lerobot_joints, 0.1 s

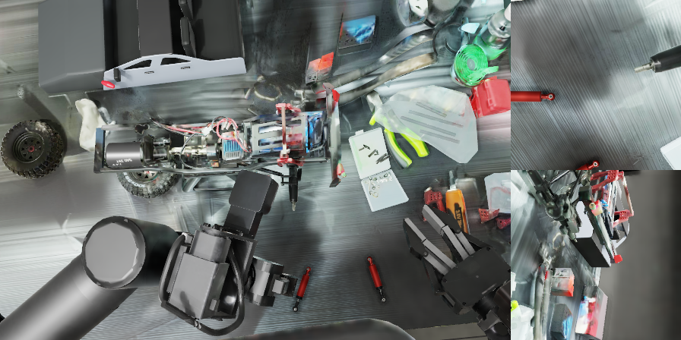R joints 62 -22 -5 -123 -12 -19 17, 218 -210 135, 85 46 -26, 47 -88 0, 25. L joints -11 33 -50 -122 120 55 79, 166 -6 77, -7 -36 -93, -40 -85 35, 33. Camera 144 -24 852, 24 4 -97, -10 -99 -7
{"right_j1.pos": 62.1, "right_j2.pos": -22.2, "right_j3.pos": -5.3, "right_j4.pos": -123.5, "right_j5.pos": -12.1, "right_j6.pos": -18.7, "right_j7.pos": 16.8, "right_grip.pos": 23, "left_j1.pos": -11.2, "left_j2.pos": 33.1, "left_j3.pos": -50.4, "left_j4.pos": -122.2, "left_j5.pos": 120.2, "left_j6.pos": 55.4, "left_j7.pos": 78.5, "left_grip.pos": 31}

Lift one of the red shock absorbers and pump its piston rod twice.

{"right_j1.pos": 61.3, "right_j2.pos": -22.2, "right_j3.pos": -4.6, "right_j4.pos": -122.3, "right_j5.pos": -12.0, "right_j6.pos": -19.8, "right_j7.pos": 17.3, "right_grip.pos": 23, "left_j1.pos": -14.1, "left_j2.pos": 32.8, "left_j3.pos": -55.0, "left_j4.pos": -121.3, "left_j5.pos": 118.6, "left_j6.pos": 52.6, "left_j7.pos": 77.8, "left_grip.pos": 30}
